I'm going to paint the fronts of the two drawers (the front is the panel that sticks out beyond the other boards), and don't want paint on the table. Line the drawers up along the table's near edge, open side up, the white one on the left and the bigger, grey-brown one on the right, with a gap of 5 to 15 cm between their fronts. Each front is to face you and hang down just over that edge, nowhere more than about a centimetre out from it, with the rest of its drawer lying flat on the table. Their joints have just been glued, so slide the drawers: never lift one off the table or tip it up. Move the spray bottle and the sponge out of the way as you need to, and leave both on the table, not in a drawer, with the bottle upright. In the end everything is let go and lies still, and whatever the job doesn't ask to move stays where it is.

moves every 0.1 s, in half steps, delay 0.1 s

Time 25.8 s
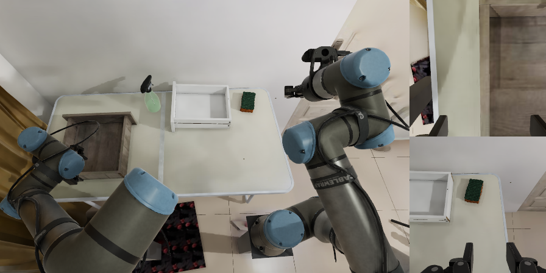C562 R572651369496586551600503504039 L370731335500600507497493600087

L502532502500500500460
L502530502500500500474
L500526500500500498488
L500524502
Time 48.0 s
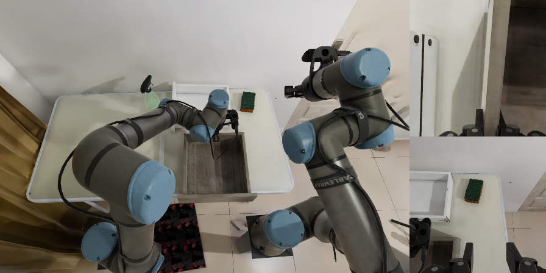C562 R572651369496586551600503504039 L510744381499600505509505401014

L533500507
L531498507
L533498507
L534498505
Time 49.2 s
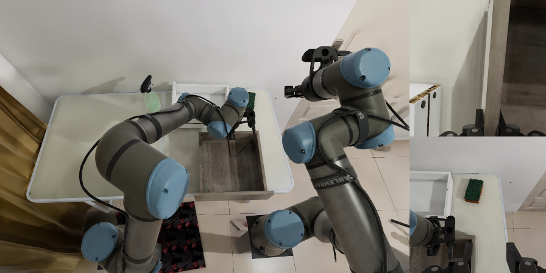C562 R572651369496586551600503504039 L527744384499600505509505401014

L532498505
L522500503
L519500505
L519500505
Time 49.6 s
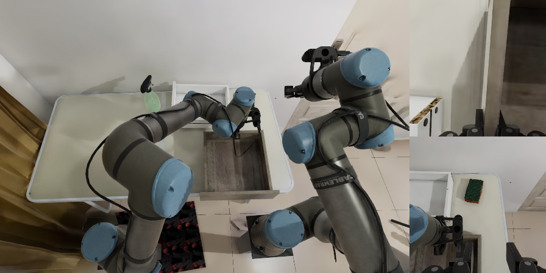C562 R572651369496586551600503504039 L531744384499600505509505401014

L523498506
L522498503
L520498503
L518500503
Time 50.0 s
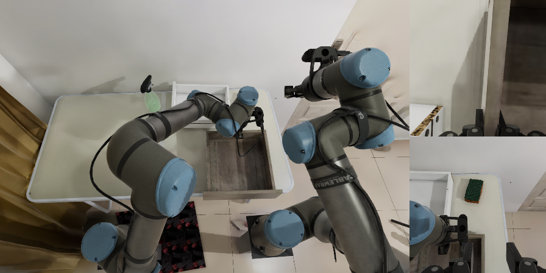C562 R572651369496586551600503504039 L535744385499600505509505401014

L514500504
L514498504
L514498504
L514498502
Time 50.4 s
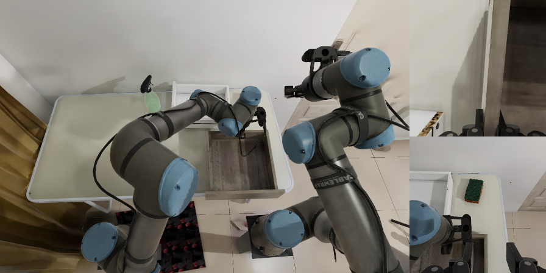C562 R572651369496586551600503504039 L538744385499600505509505401014

L512500504
L510498504
L510498504
L510498502
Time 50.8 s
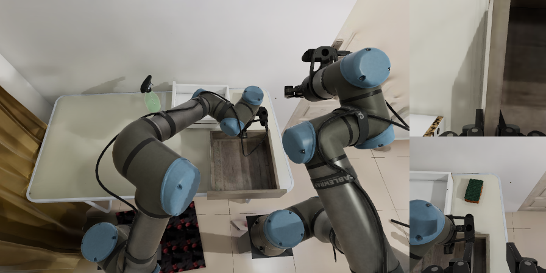C562 R572651369496586551600503504039 L539744385499600505509505401014

L510500502
L508500503
L508500503
L508498503
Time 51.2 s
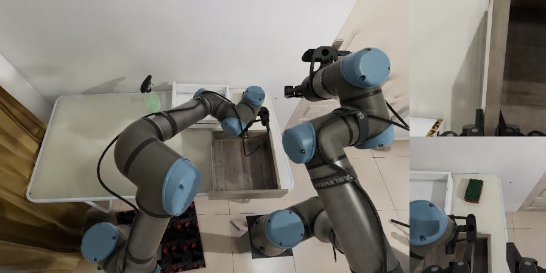C562 R572651369496586551600503504039 L540744385499600505509505401014

L508498503
L506498503
L506498503
L508498501
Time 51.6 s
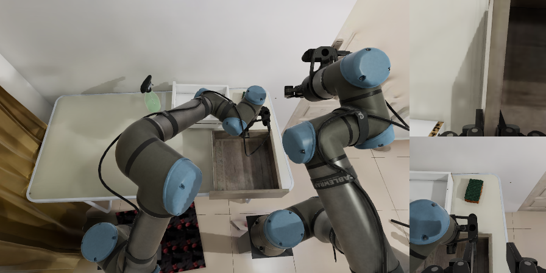C562 R572651369496586551600503504039 L541744385499600505509505401014

L508500501
L508500503
L506500503
L506498503
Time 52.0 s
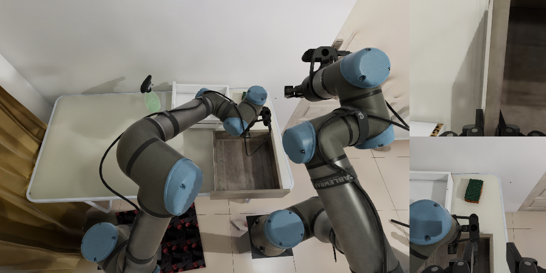C562 R572651369496586551600503504039 L542744385499600505509505401014

L504498503
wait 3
L501500504500502498490
L501500504498504498490
L501502506
L499504506498504500490
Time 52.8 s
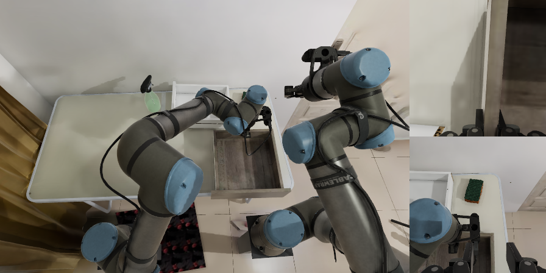C562 R572651369496586551600503504039 L543744386500600504507504400014

L499502504
L499500504500504500490
L499500504498504500490
L499502506498506500490
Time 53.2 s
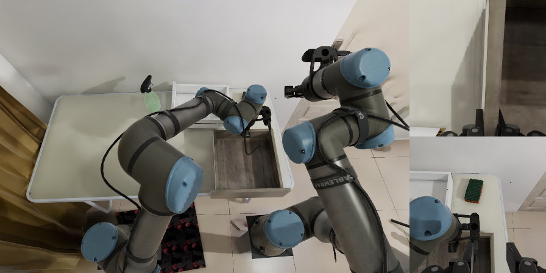C562 R572651369496586551600503504039 L543744386500600503505503400014

L499502506
L499502506
L499502506
L499502506498502500490
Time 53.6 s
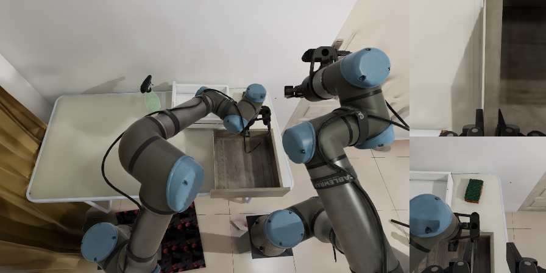C562 R572651369496586551600503504039 L543745387500600503504503400014

L499500506
L501500506
L501498506
L501498504
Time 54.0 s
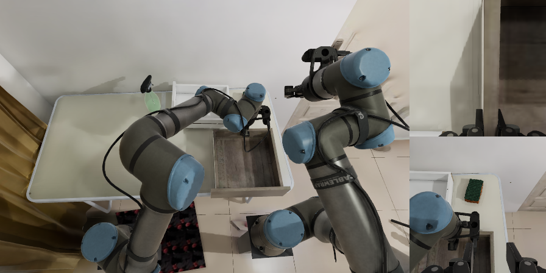C562 R572651369496586551600503504039 L543745388500600502503502400014

hold
hold
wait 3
L500498502500500500525
L500498502500500500525
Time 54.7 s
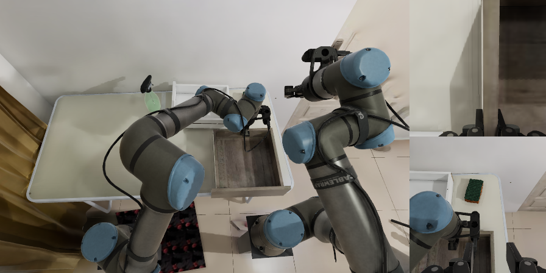C562 R572651369496586551600503504039 L543745388500600502503502400014

L500498502500500500525
L498502500500500500516
L498502500500500500505
hold
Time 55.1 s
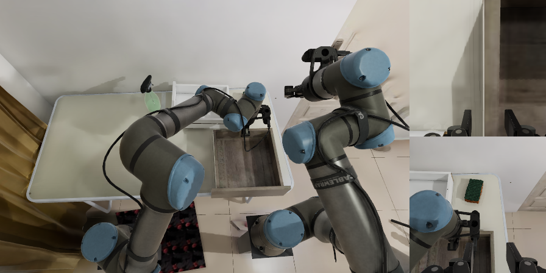C562 R572651369496586551600503504039 L543745388500600502503502400039

hold
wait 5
L500484500
L500470500
L500442500
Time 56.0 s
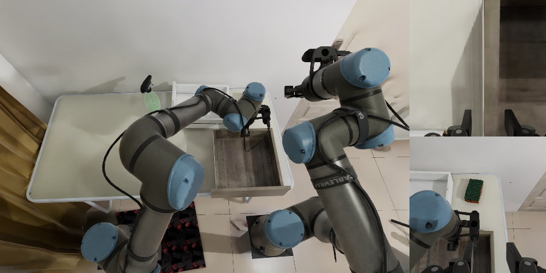C562 R572651369496586551600503504039 L543743388500600502503502400039

L502424500
L502412500
L500414500
L500444500
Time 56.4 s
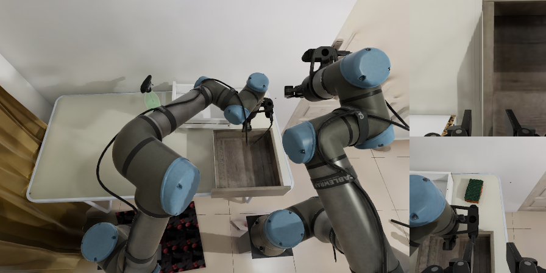C562 R572651369496586551600503504039 L543729388500600502503502400039

L502474500
hold
hold
hold
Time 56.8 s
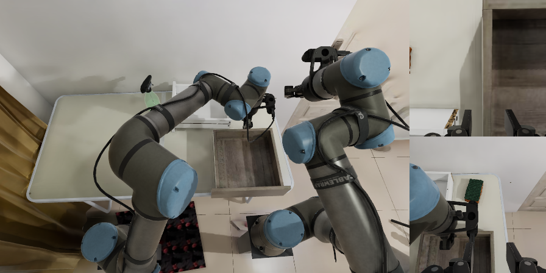C562 R572651369496586551600503504039 L543726388500600502503502400039

hold
L500502502500496500500
L499502508500490500500
L497502520500480500500
L495502532500470500500
L493504541500462500500
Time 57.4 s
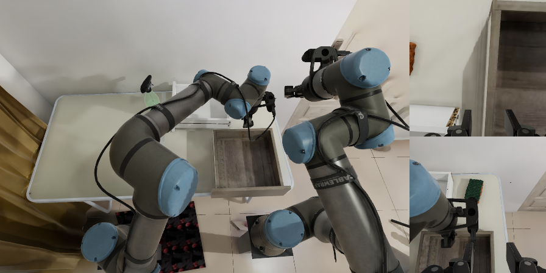C562 R572651369496586551600503504039 L542726391500600502514502401039

L493504547500454502500
L490506553500446502500
L487506559500440502500
L484508562500436500500
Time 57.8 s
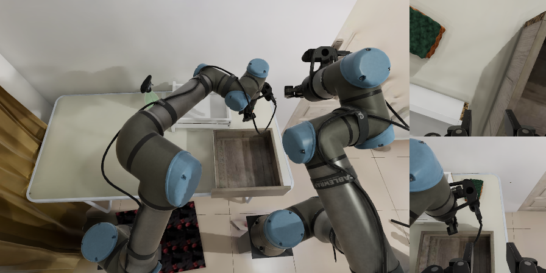C562 R572651369496586551600503504039 L541726400499600502545502411039

L482508564500434502500
L480510564500432502500
L478510563502432502500
L476510563502432502500
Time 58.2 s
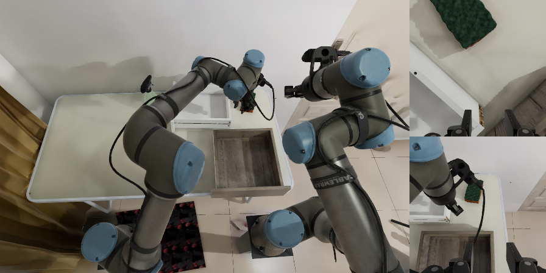C562 R572651369496586551600503504039 L538727412497600501578503437039

L476510561502434502500
L475510557502438502500
L476510551502442502500
L477510545502448502500
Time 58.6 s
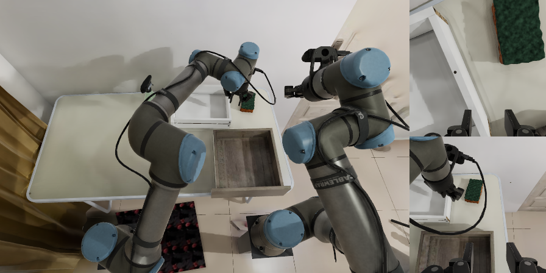C562 R572651369496586551600503504039 L533729422495600501596505473039

L480510539502454502500
L481508531502464502500
L486506522500472502500
L492506513500484502500
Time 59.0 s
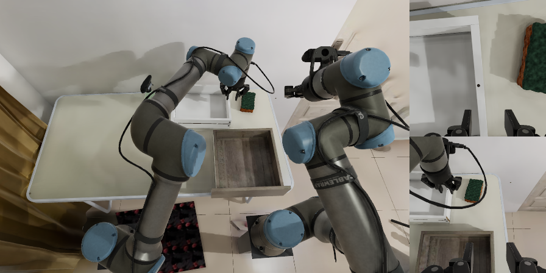C562 R572651369496586551600503504039 L530730428494600501600506498039

L497504506500492502500
L498504502
hold
hold
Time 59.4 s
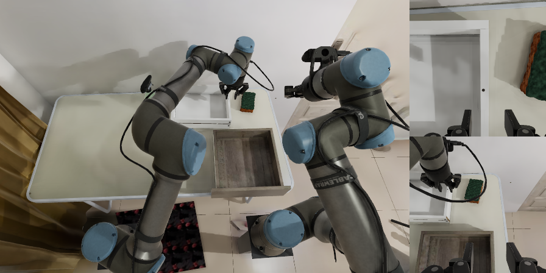C562 R572651369496586551600503504039 L530730429493600501600507501039

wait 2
L498514502500500500506
L498526502500500500506
L496532501500500500506
L496530501
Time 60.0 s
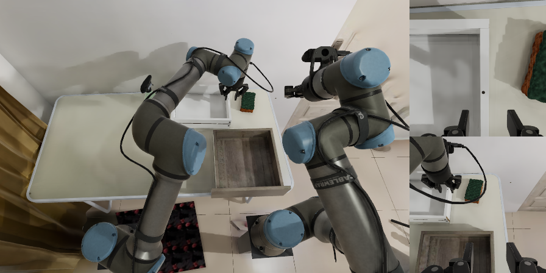C562 R572651369496586551600503504039 L529734429493600501600507501045

L496526501
L496524501
L496522501
L498522502
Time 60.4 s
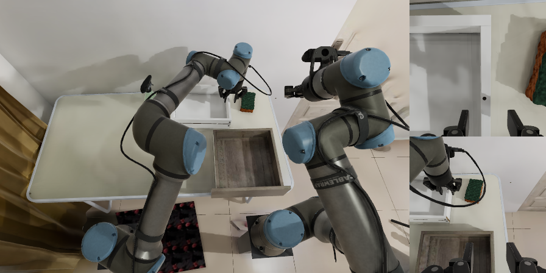C562 R572651369496586551600503504039 L529738429493600501600507501045

L498520500
L498518500
L498514500
L498512502
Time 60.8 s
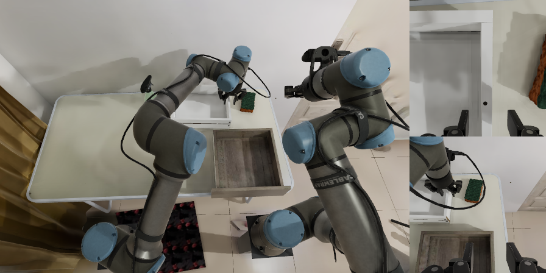C562 R572651369496586551600503504039 L529741429493600501600507501045

L498514502
L498512502
L498510500
L498510500
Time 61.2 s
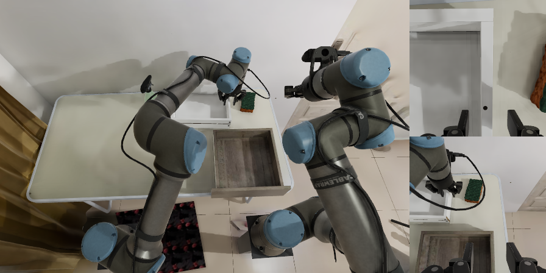C562 R572651369496586551600503504039 L529743429493600501600507501045

L498510500
L498508502
L498506502
L498506502
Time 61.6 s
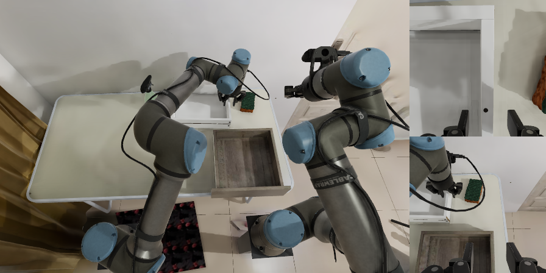C562 R572651369496586551600503504039 L528745429493600501600507501045

L500506500
L500506502
L498506500
L498506500
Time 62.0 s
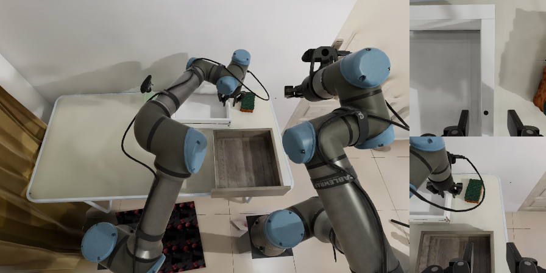C562 R572651369496586551600503504039 L528746429493600501600507501045

L498506500
L500504502
L498506502
L498506502
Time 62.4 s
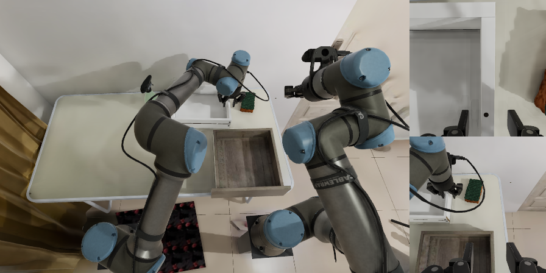C562 R572651369496586551600503504039 L528747429493600501600507501045

L498506500
hold
hold
hold
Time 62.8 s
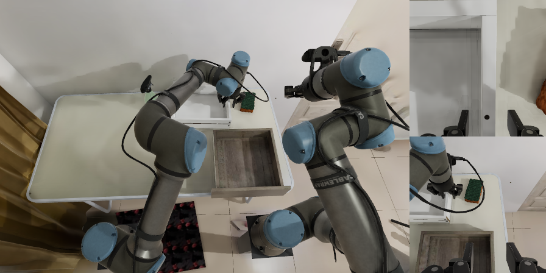C562 R572651369496586551600503504039 L528747429493600500600507501045

hold
L500500502500500500460
L500500502500500500460
L500500502500500500460
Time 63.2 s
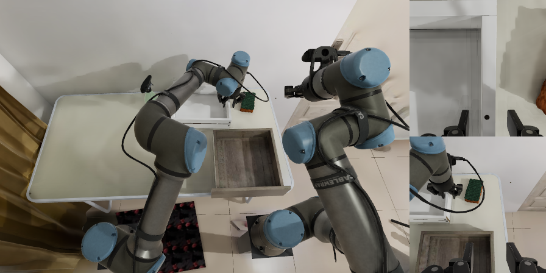C562 R572651369496586551600503504039 L528748429493600500600507501029

L500498500500500500470
L500498500500500500485
L500498500500500498488
L500498500500500498487
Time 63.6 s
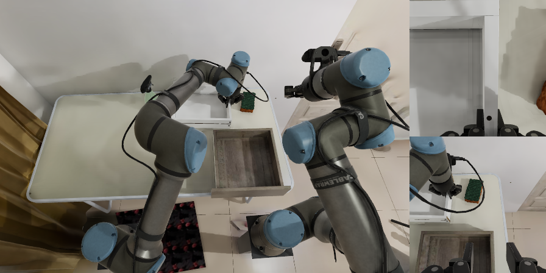C562 R572651369496586551600503504039 L528748429493600500600507501012

L500498500500500500487
hold
hold
hold
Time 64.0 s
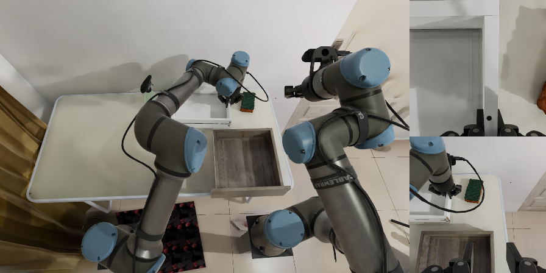C562 R572651369496586551600503504039 L528748429493600500600507501012

hold
L502492500500500498490
L502486500501500496490
L502488500501496496490
L500490502500494498490
L500496502500492500490
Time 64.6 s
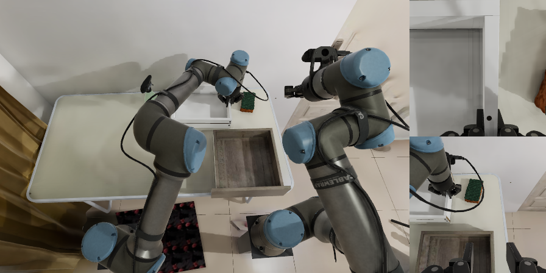C562 R572651369496586551600503504039 L528747429494600500600506503012

L500496502500492500490
L501500504500484498490
L501500506500478498490
L498500510500474500490
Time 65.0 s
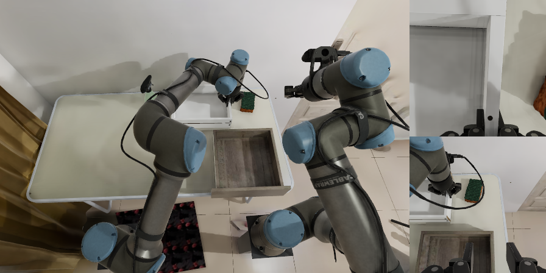C562 R572651369496586551600503504039 L528746430495600500599505512012

L496498510500474500490
L494498511500472500490
L492498511500472500490
L490500511500472500490
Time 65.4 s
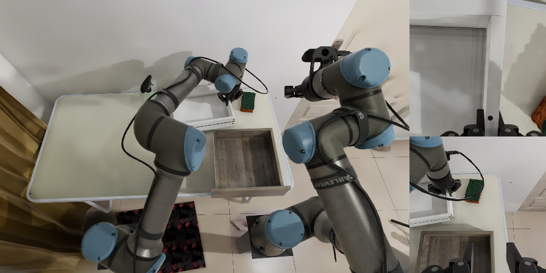C562 R572651369496586551600503504039 L528746432495600499596506529012

L488500510500474500490
L484500510500474498490
L480500509500474500490
L472500508500474500490
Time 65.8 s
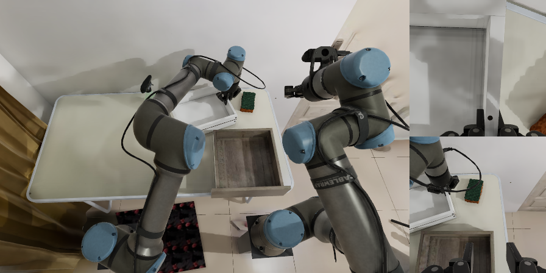C562 R572651369496586551600503504039 L525747433495600498589505544012

L470496508500474500490
L475494504500482498490
L477494503500484498490
L473494502500486498490
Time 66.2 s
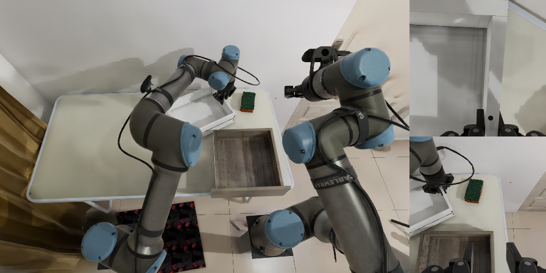C562 R572651369496586551600503504039 L520746434495600497583505555012

L467496503500484500490
L475494504500488500490
L475494502500490500490
L472494500500490500490
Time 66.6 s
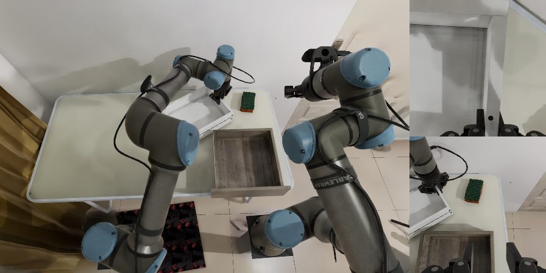C562 R572651369496586551600503504039 L515747435495600496578506562012

L466494499502488498490
L467494501502488498490
L468494499502488498490
L468496497500490500490
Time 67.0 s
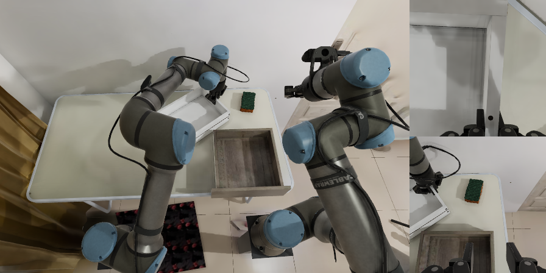C562 R572651369496586551600503504039 L509746435496600497573505568012

L468496495500490500490
L468496495500490500490
L469494493500490500490
L467494491500490500490
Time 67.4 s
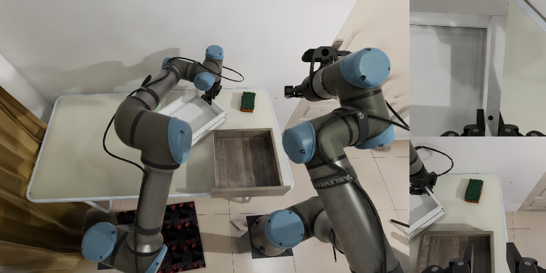C562 R572651369496586551600503504039 L504747433496600496569506572012

L469494491500490498490
L469496489500490498490
L470496487502490498490
L470496485502490500490
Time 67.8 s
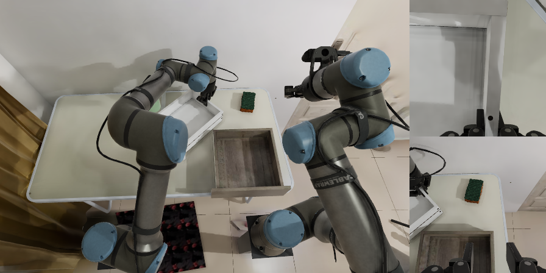C562 R572651369496586551600503504039 L498746431497600496564505576012

L470496485500490500490
L472496485500490500490
L472496483500490500490
L475494482502488500490
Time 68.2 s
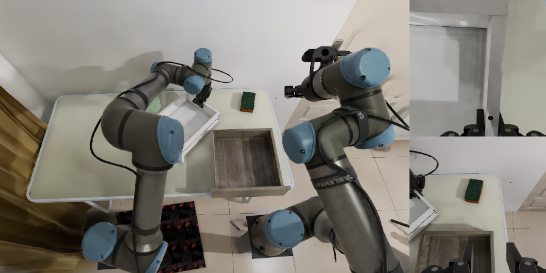C562 R572651369496586551600503504039 L493747428497600496559505580012

L473496482500488500490
L473496480500488500490
L473496480500490498490
L477494478502490498490
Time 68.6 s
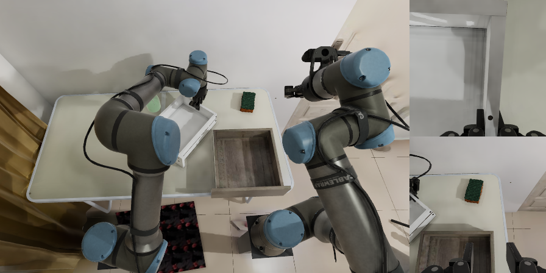C562 R572651369496586551600503504039 L488747425497600495553506584012

L477496478502490498490
L477496478500490500490
L475496478500488500490
L477496478500488500490
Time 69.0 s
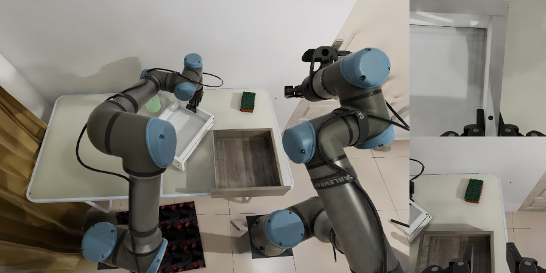C562 R572651369496586551600503504039 L484746421497600495548505588012

L477496476500488500490
L477496476500490500490
L477496476500490498490
L477496476502490498490
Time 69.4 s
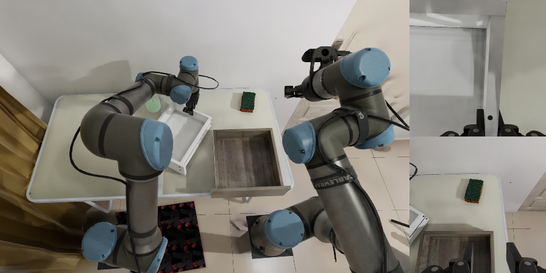C562 R572651369496586551600503504039 L480746416497600495542506591012

L477498476500488498490
L477498476500488500490
L477498476500488500490
L477496476502490500490
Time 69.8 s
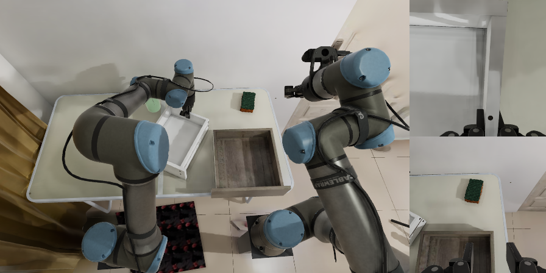C562 R572651369496586551600503504039 L476746412498600495535505593012

L477496476502490500490
L477496478500488500490
L477498478500488500490
L475496478500488500490
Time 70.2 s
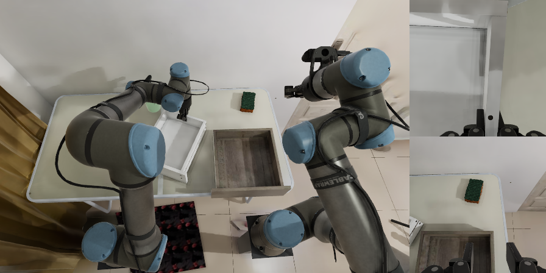C562 R572651369496586551600503504039 L471746408498600495528505596012

L475496478500488498490
L475496478500488498490
L475498478500488498490
L475498480502488500490
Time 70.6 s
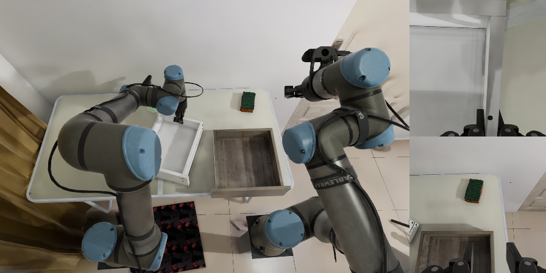C562 R572651369496586551600503504039 L467746404499600495521505598012

L475498482500486500490
L475498482500486500490
L473498482500488500490
L473498482502488500490
